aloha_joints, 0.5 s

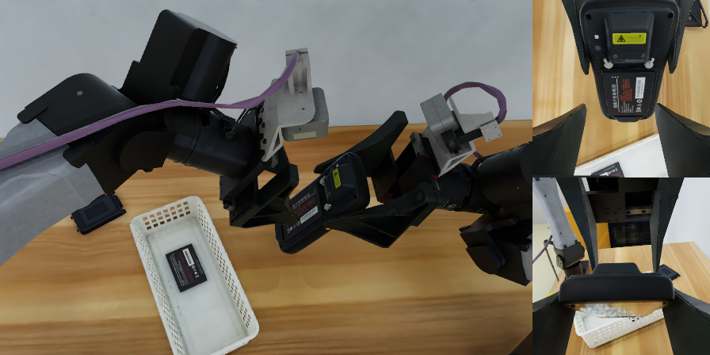R joints 33 70 29 64 -54 23, 190 -36 290, 3 97 23, 100 -1 -8, 75. L joints -43 81 84 -45 39 28, 197 14 284, -2 -85 -53, -100 1 4, 65. Camera -64 74 723, 54 -7 -84, -7 -100 3
[-0.755, 1.421, 1.458, -0.790, 0.687, 0.494, 0.75, 0.571, 1.220, 0.503, 1.112, -0.935, 0.406, 0.86]

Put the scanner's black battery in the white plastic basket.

[-0.774, 1.426, 1.442, -0.769, 0.684, 0.462, 0.74, 0.571, 1.220, 0.503, 1.112, -0.935, 0.406, 0.39]
